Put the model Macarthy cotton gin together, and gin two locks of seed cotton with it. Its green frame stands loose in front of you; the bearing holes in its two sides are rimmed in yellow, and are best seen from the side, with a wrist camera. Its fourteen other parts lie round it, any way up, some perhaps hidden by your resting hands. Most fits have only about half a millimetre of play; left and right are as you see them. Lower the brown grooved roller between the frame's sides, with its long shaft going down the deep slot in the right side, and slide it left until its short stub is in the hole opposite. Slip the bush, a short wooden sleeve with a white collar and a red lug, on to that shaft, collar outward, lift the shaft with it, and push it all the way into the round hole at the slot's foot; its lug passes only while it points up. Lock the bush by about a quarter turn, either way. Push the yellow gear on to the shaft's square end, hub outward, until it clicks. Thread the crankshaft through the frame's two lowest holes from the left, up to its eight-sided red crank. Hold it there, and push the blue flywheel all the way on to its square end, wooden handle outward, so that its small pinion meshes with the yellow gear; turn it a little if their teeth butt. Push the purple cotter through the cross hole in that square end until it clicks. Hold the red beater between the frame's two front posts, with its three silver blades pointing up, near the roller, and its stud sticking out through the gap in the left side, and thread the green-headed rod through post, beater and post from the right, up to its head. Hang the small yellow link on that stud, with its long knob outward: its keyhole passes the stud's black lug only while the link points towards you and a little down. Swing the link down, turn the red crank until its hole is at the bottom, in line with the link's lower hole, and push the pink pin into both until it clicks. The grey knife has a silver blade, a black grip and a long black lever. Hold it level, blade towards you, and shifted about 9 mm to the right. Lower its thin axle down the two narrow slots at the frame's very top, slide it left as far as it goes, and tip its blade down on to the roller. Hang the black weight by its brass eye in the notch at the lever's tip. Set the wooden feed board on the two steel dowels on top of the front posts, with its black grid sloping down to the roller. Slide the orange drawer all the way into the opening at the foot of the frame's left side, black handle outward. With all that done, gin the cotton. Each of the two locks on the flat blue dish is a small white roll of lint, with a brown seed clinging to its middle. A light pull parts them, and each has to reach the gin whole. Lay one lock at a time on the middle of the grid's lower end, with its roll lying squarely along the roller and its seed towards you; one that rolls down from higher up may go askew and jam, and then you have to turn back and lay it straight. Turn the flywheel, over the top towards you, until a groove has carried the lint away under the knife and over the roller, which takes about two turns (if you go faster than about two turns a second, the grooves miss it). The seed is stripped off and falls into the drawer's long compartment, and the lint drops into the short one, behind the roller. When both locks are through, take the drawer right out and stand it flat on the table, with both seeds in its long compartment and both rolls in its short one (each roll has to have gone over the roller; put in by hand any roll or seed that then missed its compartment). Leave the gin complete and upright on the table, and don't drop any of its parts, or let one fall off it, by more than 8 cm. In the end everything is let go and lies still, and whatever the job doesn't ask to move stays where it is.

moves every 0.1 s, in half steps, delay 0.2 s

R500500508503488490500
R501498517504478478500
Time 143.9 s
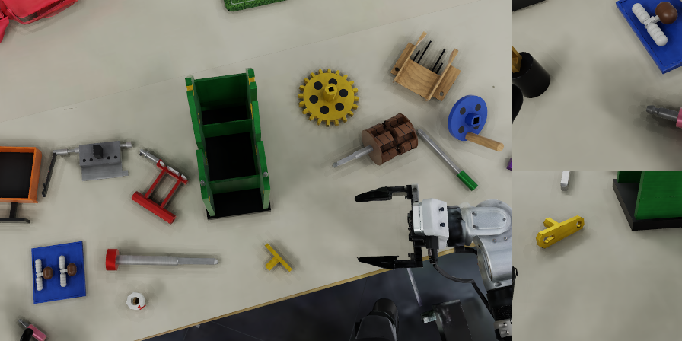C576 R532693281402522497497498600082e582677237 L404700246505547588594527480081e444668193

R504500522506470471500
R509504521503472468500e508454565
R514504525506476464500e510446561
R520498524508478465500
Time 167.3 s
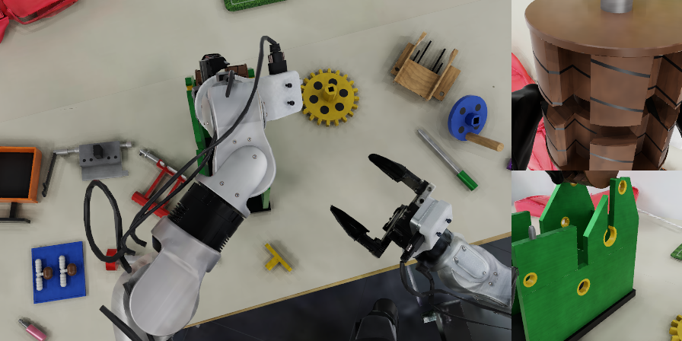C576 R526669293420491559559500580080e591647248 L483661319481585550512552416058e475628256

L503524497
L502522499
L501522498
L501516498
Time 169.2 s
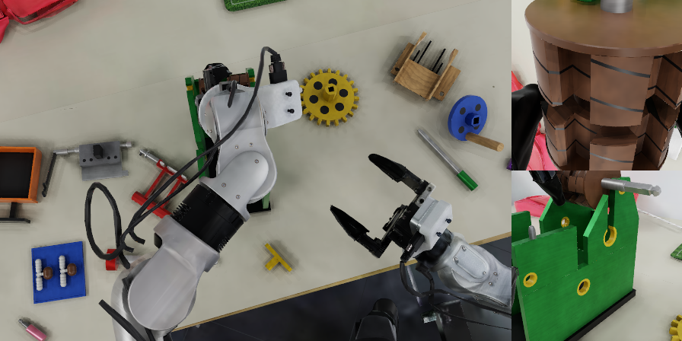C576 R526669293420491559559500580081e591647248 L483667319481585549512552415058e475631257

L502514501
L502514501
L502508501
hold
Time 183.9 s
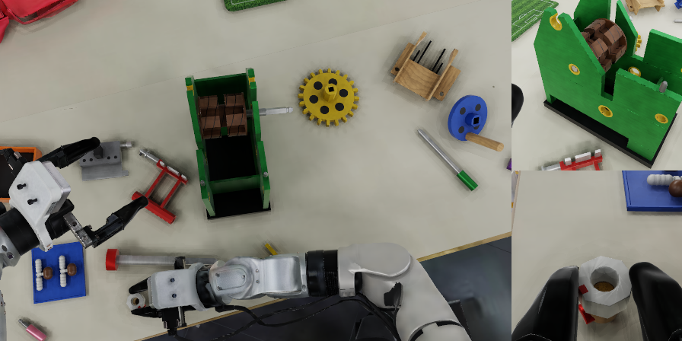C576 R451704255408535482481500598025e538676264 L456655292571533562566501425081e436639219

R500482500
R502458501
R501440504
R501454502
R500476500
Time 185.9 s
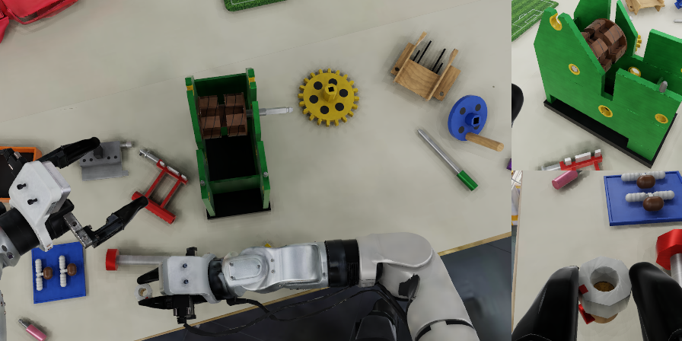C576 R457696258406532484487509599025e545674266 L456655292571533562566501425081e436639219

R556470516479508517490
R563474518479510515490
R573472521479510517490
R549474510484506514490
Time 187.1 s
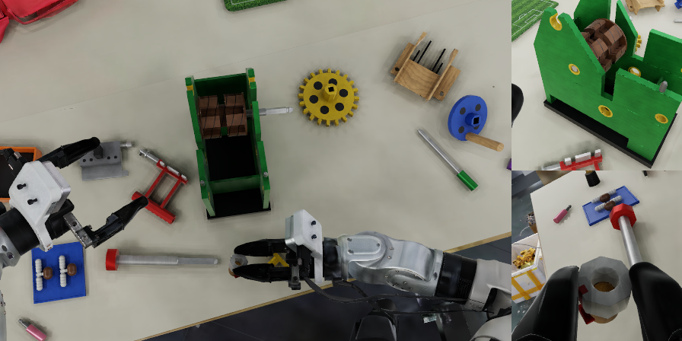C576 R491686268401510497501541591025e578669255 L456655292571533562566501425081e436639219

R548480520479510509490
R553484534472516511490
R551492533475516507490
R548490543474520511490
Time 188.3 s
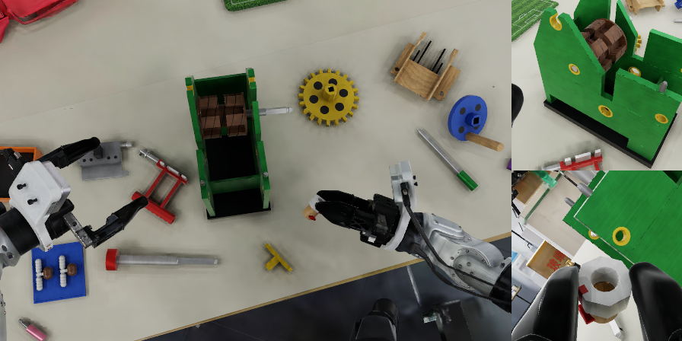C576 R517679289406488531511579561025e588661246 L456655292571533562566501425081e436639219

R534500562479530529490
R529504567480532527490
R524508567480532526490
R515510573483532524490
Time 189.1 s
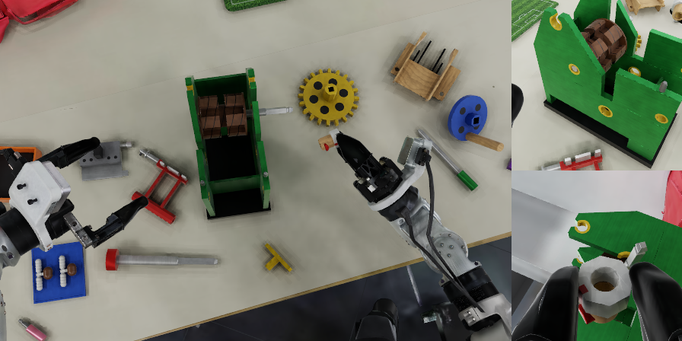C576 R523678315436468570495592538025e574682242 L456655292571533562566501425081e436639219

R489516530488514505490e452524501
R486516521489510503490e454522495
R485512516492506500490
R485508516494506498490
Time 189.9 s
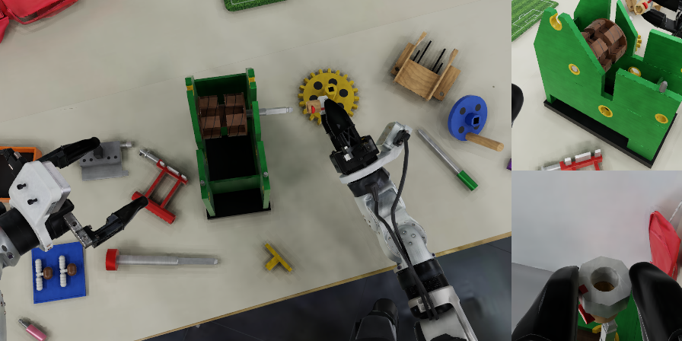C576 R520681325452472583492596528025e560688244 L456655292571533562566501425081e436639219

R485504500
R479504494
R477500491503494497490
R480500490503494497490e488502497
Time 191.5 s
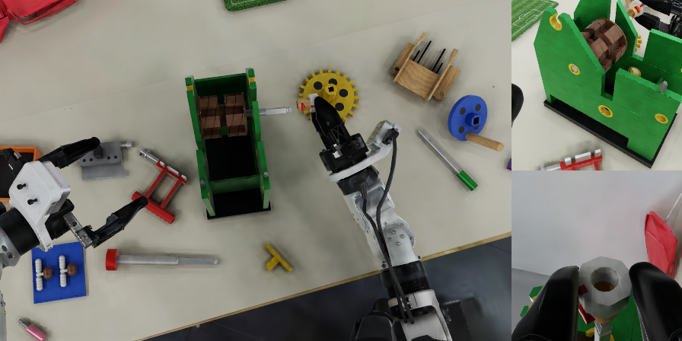C576 R517681326452474584493596526025e553690243 L456655292571533562566501425081e436639219

hold
hold
R497504497500502500490
R494506492499506502490
R496504493501506502490
R499498496
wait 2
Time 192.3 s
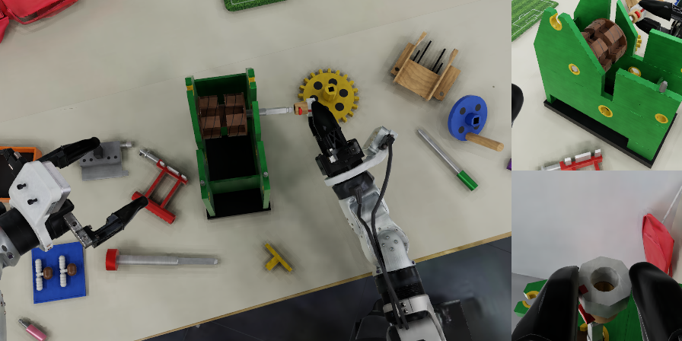C576 R516682324454474585492596526025e552690242 L456655292571533562566501425081e436639219

hold
R501496498
R499496498
R498496499
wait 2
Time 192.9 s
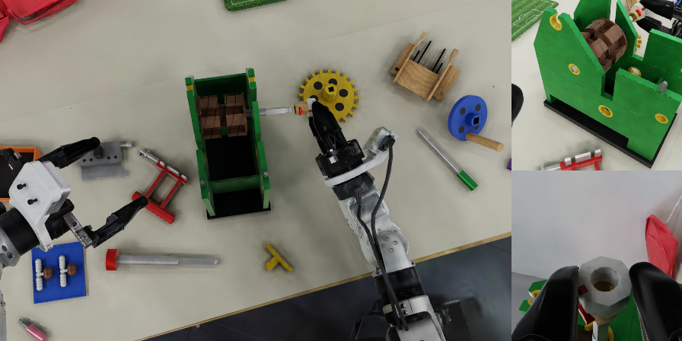C576 R516682324455472585492596527025e552690242 L456655292571533562566501425081e436639219

hold
R496500501
R492500500501502498490
R490500499
R488498499
R488498499
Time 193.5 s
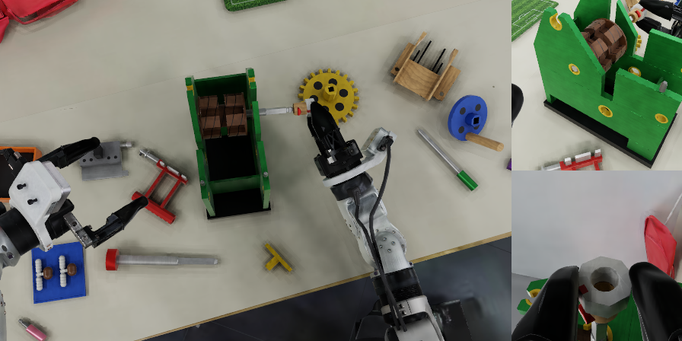C576 R515682324455473585493596527025e551690241 L456655292571533562566501425081e436639219

R488498499
R492498500
R494498500
R496500501
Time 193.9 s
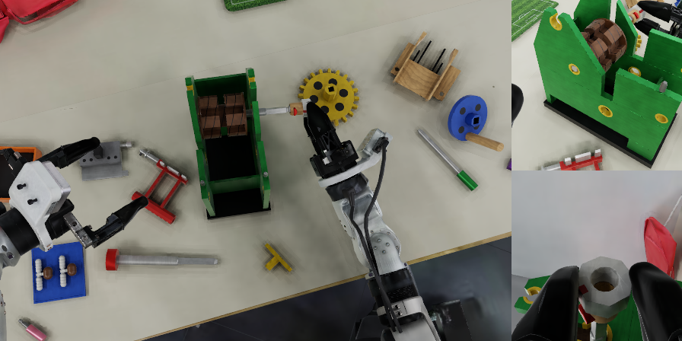C576 R514682324456473585493596527025e550690241 L456655292571533562566501425081e436639219

hold
hold
hold
hold
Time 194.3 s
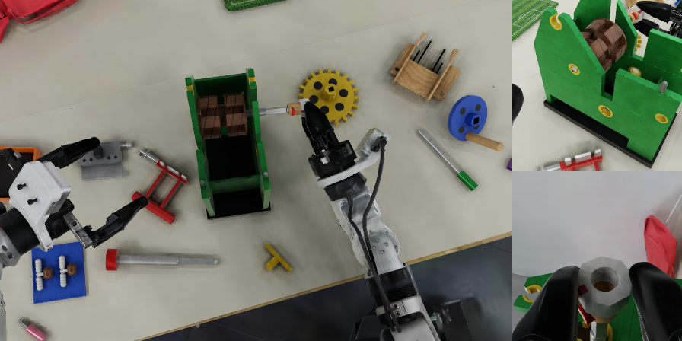C576 R513682324456473585493596527025e550690241 L456655292571533562566501425081e436639219

R490500499
R482498497
R478498498
R478500498
R480500498
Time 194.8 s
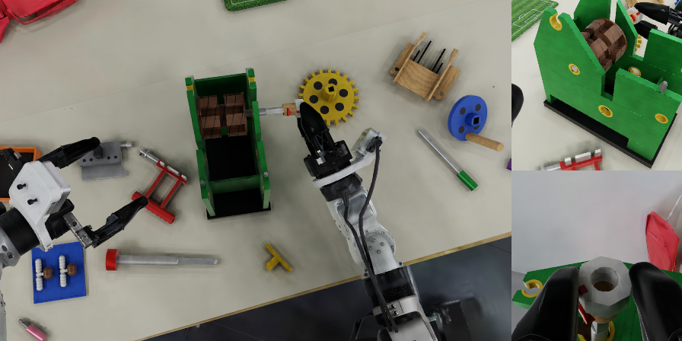C576 R511681324455473585493596527025e549690242 L456655292571533562566501425081e436639219

R482500499
R486500498
R486500498
R488500499
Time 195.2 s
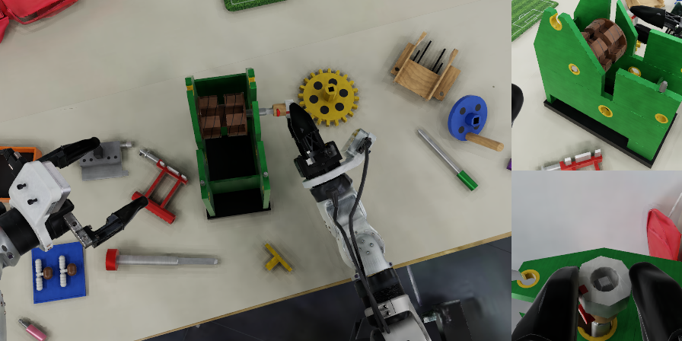C576 R508681323455473585493596527025e547690242 L456655292571533562566501425081e436639219

R486500498
R486500498
R490500499
R496500501
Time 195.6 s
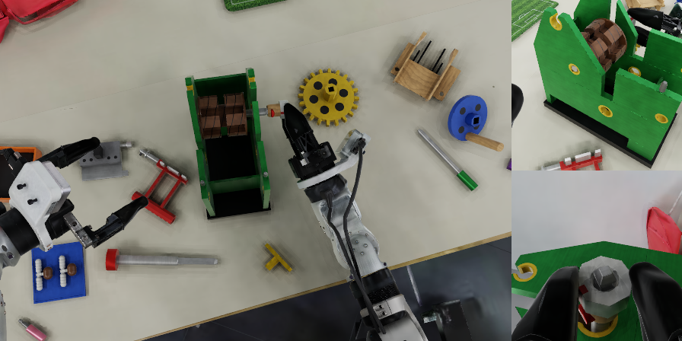C576 R505681323455473585493596527025e546690242 L456655292571533562566501425081e436639219

hold
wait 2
R498500499486500498490
R499500502472500496490
R498500499462498495490
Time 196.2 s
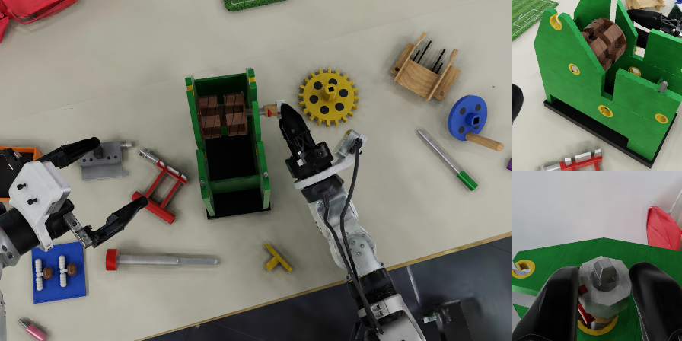C576 R505681323455475586494596526025e545690241 L456655292571533562566501425081e436639219

R498500499457498496490
R498500499471496498490
R496496501486496498490
R493494502497494497490
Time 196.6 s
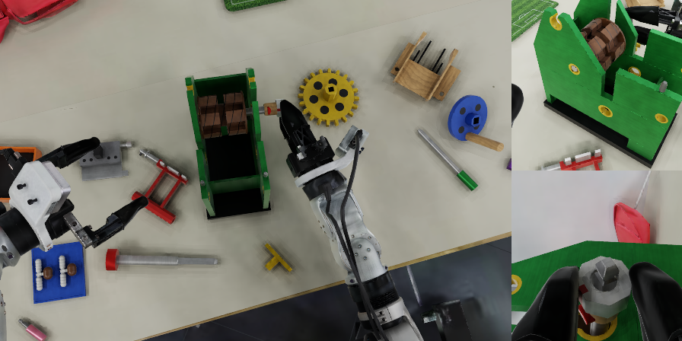C576 R505681324455493589498600506025e545690241 L456655292571533562566501425081e436639219

R493492502499494496490
R494494498501494498490
R494496498
R495496496
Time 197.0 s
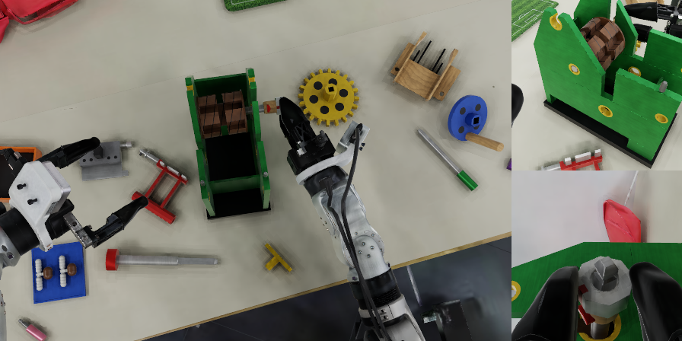C576 R505681324453498588500600503025e545690242 L456655292571533562566501425081e436639219

R497496497
hold
hold
hold
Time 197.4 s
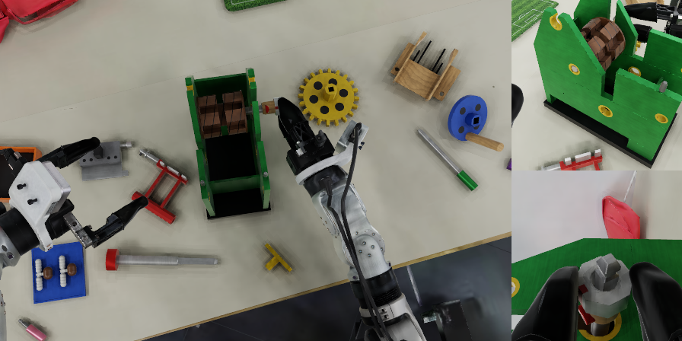C576 R504681324452498588501600503025e545690242 L456655292571533562566501425081e436639219

hold
hold
hold
hold
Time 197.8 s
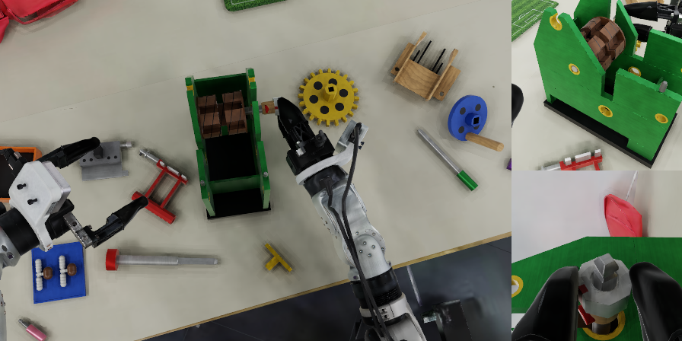C576 R504680324452497588500600503025e545690242 L456655292571533562566501425081e436639219

R498500499
R497500497501502498490
hold
hold
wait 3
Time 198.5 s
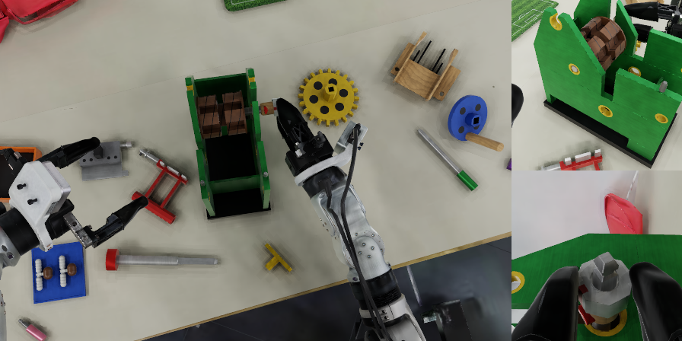C576 R504680323452497588500600503025e545690242 L456655292571533562566501425081e436639219

hold
hold
R496502499
R494502500
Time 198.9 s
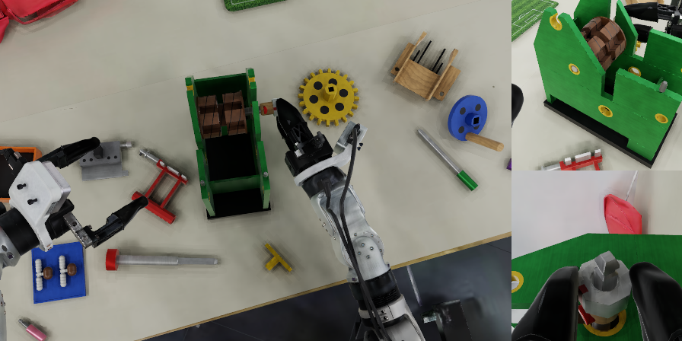C576 R504680323452498588501600503025e545690242 L456655292571533562566501425081e436639219

R490502499
R490502499
R488498499
R488498499501500502490
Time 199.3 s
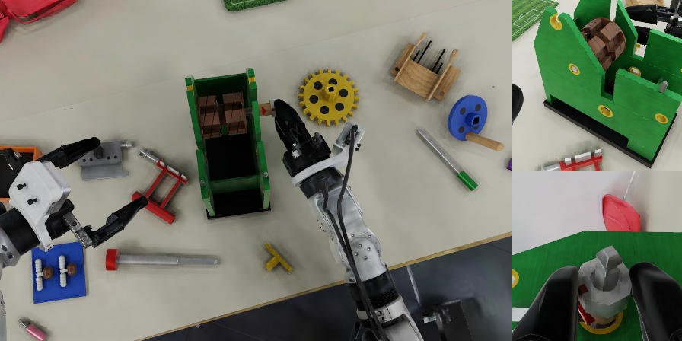C576 R502681323452498588501600503025e544690241 L456655292571533562566501425081e436639219

R488498499
R488500499
R490500499
R490500497
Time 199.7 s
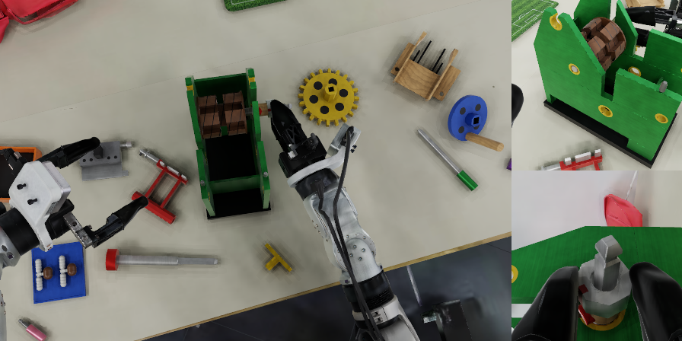C576 R501681323453497588500600503025e543690241 L456655292571533562566501425081e436639219

R490500497
R490500499
R490500499
R490500497
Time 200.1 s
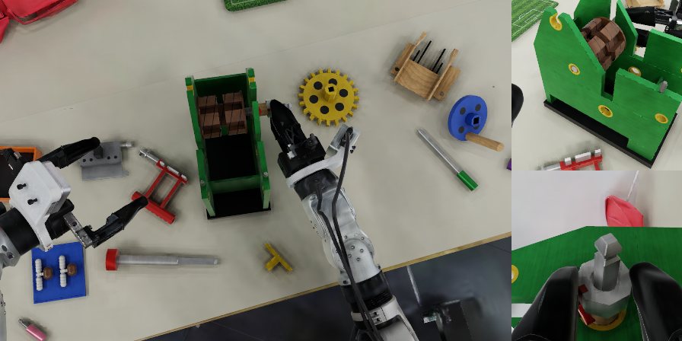C576 R501681323454497589500600503025e543690241 L456655292571533562566501425081e436639219

R492500498
R490500497
R490500499
R492500498
R492500498
R492500498
R492500498
R490500497490494499490
R489500495480492498490
R490498493494492500490
R490498493512494503490
R490498493526494505490
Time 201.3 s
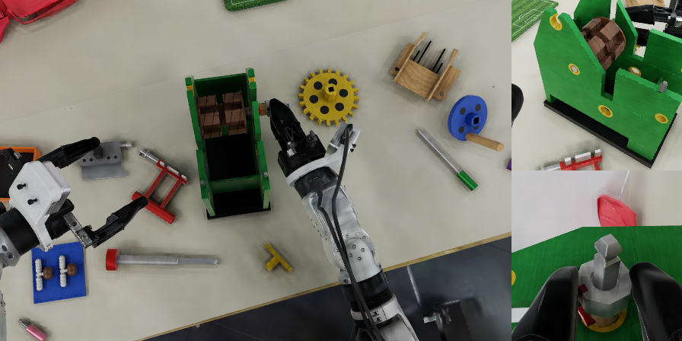C576 R501681323453503588501600497025e543690241 L456655292571533562566501425081e436639219

R490498493530494504490
R491498493508496500490
R491500493488496497490
R491500495474496495490
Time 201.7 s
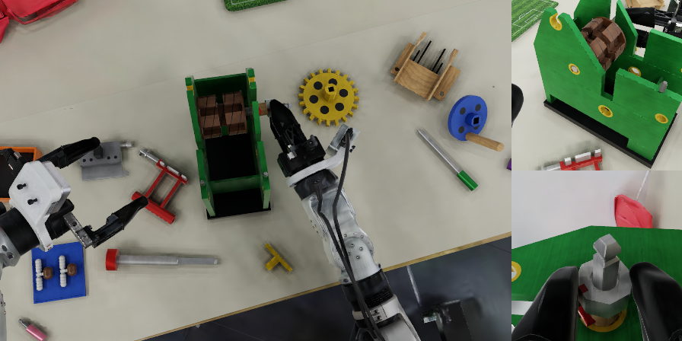C576 R501680323453491588498600509025e543690241 L456655292571533562566501425081e436639219

R491500495482496499490e499498504 Le501500498
R491500495484496499490
R489500495499496502490
R491498495515498504490
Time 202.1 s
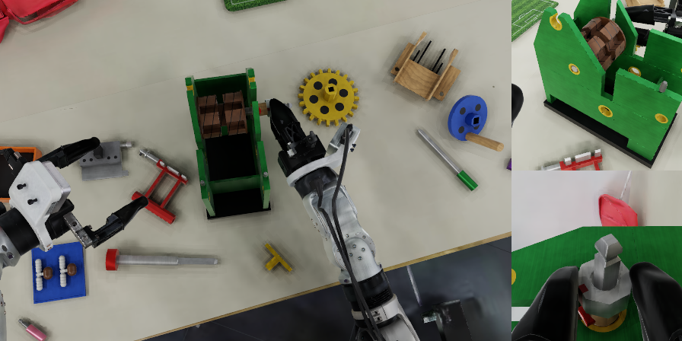C576 R501681323453502588501600498025e543690242 L456655292571533562566501425081e436639219

R491500495515498504490
R491500495506496500490
R491500495
R491500495
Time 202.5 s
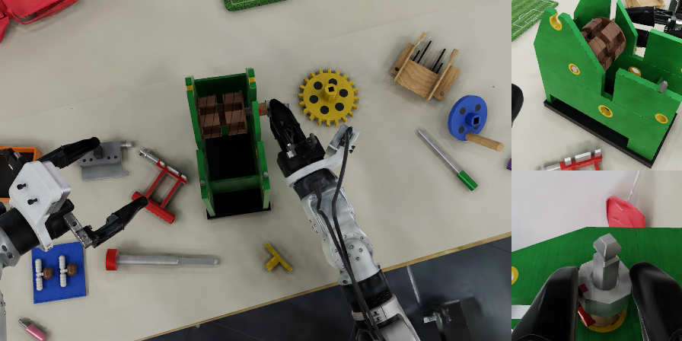C576 R501681323454496589499600503025e543690241 L456655292571533562566501425081e436639219

R491498495
R491500495
R491500495
R491500495
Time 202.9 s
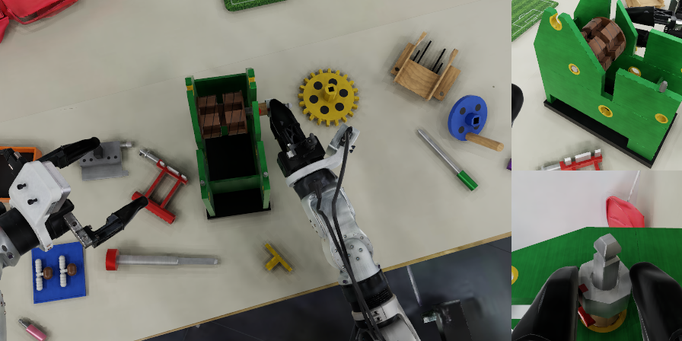C576 R501681323454497589499600503025e543690241 L456655292571533562566501425081e436639219

R491500495
R491500495
R491500495
R491500495
R493500496
R491500495
R491500495
R497500497500498500490
R502500499500500500490
R506500500
R513500499500502500490
R510500501
R510500501
R510500501
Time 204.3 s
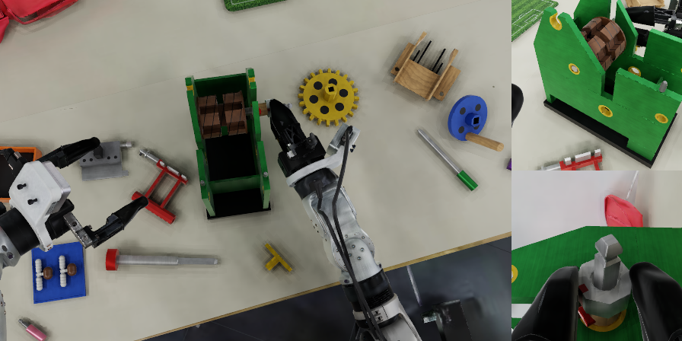C576 R501681323453497588500600503025e543690242 L456655292571533562566501425081e436639219

R510500501
R510500501
R510500501
R510500501
R510500503
R508500502
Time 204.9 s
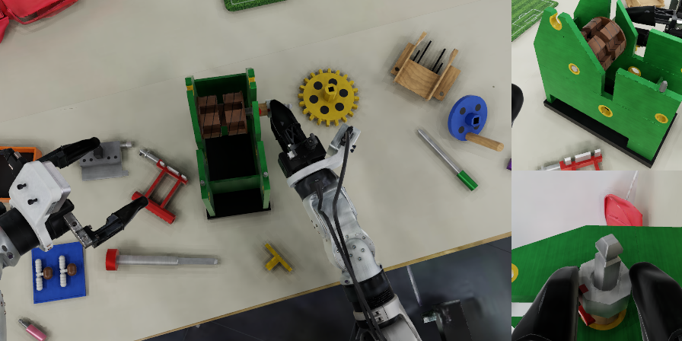C576 R501680323453497588500600503025e544690241 L456655292571533562566501425081e436639219

R508500502
R508500502
R508500502
R505500504
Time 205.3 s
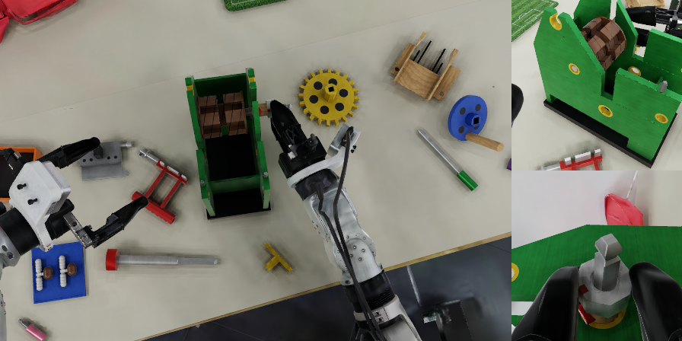C576 R502680323453497588500600503025e544690241 L456655292571533562566501425081e436639219

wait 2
R499500502
R498500499
R496498499502498501490
R494498498
R490500497
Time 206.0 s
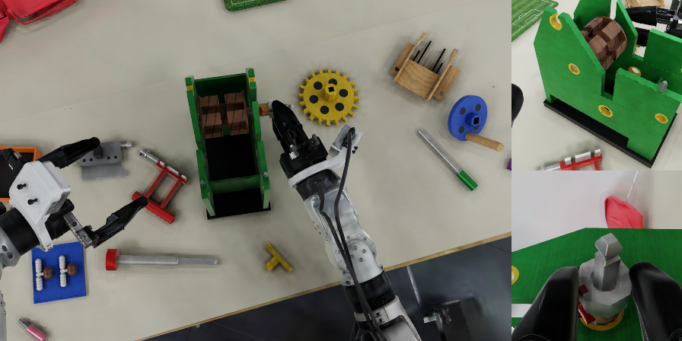C576 R502681323454497589500600504025e544690241 L456655292571533562566501425081e436639219

R490500499
R491500502
R491498502
R494502500492496498490
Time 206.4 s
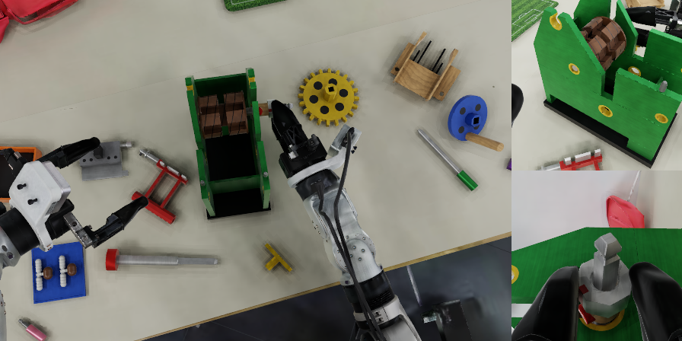C576 R502681323454496588499600504025e544690241 L456655292571533562566501425081e436639219

R494504500487496496490
R492504498485498496490
R493504496487498496490
R495504495492498498490
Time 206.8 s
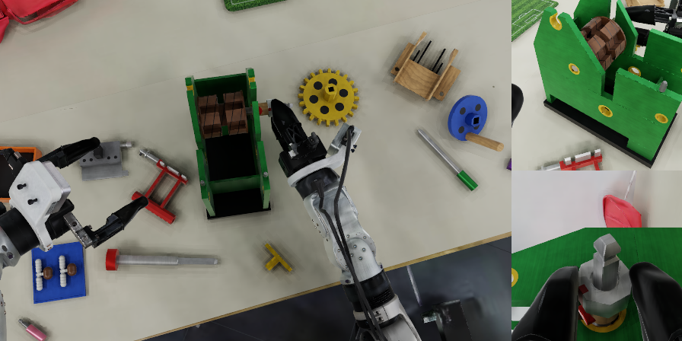C576 R502681323453499588499600500025e543690242 L456655292571533562566501425081e436639219

R496502493
R496498493504498501490
R495496495510498501490
R493496496516498502490
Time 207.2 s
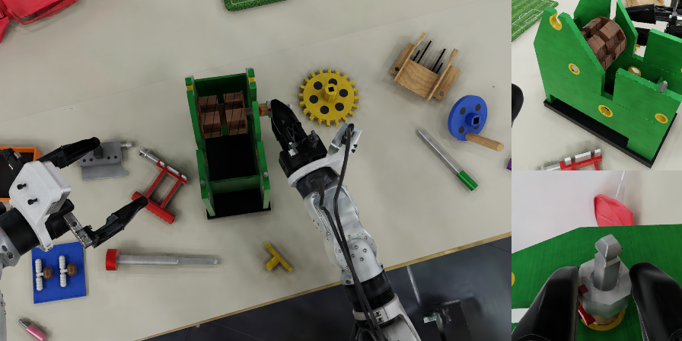C576 R502681323453503588500600497025e543690241 L456655292571533562566501425081e436639219

R493494496520498502490
R492496498521498500490
R492496500519496499490
R491498502513496499490
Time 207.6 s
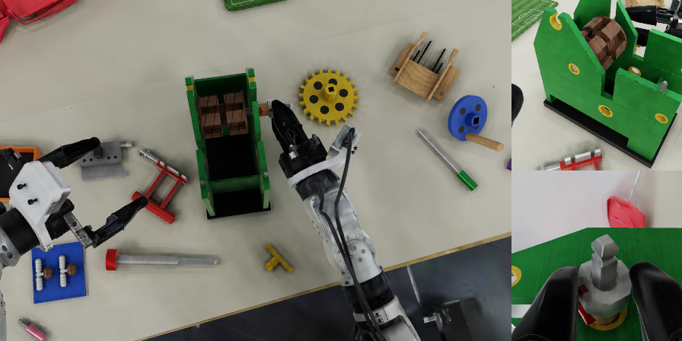C576 R502680323454494589498600506025e544690241 L456655292571533562566501425081e436639219

R491500502509496498490
R494502500502498499490
R494504500495498496490
R494506498488498497490
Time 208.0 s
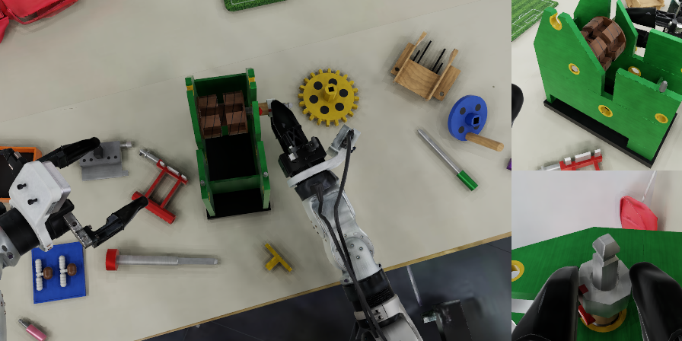C576 R502680323453488588497599512025e544690241 L456655292571533562566501425081e436639219

R495508496483498495490
R493506496487500496490
R493502496492500498490
R492500498
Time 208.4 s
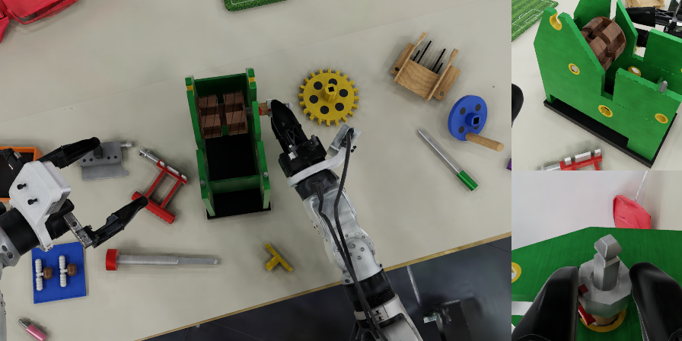C576 R502681323453495588499600506025e544690241 L456655292571533562566501425081e436639219

R491500495
R491500495
R491500495
R491500495
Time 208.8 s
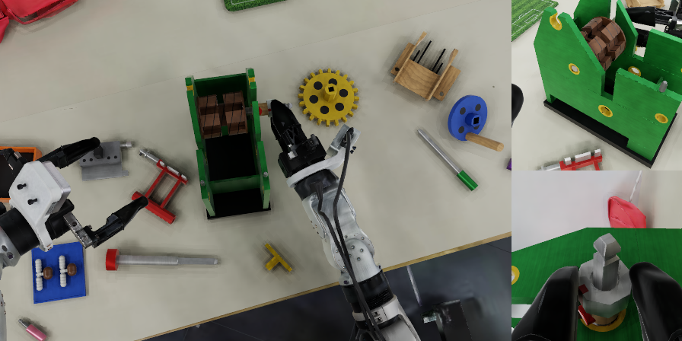C576 R502681323454496589498600504025e543690241 L456655292571533562566501425081e436639219

R491500495
R492500498
R492500498
R492500498
